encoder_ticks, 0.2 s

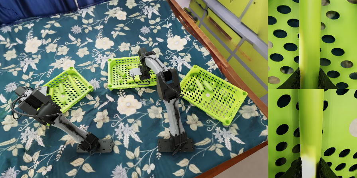R joints 19 135 111 -61 -9 -83, 444 -50 29, 5 17 -98, 97 21 8, 21. L joints 56 118 78 -37 17 47, 277 556 18, 37 1 -93, 12 -99 4, 21. Camera -154 -15 966, 48 2 -88, 0 -100 -2
2266,3580,3312,1359,1951,1098,21,2690,3390,2941,1627,2244,2580,21

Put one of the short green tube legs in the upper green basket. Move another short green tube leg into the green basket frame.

2266,3580,3312,1359,1950,1098,0,2691,3387,2949,1620,2234,2585,0
